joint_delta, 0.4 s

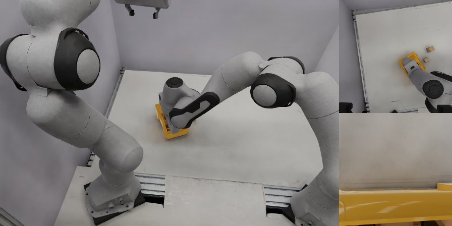R joints 1 50 9 -95 -15 152 -2, 366 228 39, 9 12 -99, 90 43 13, 40. L joints 24 -24 20 -111 8 88 39, 425 319 562, 0 -1 -100, -15 -99 1, 78. Camera -434 123 993, 67 8 -74, 11 -99 0

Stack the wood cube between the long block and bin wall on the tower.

R506508494503495509505503
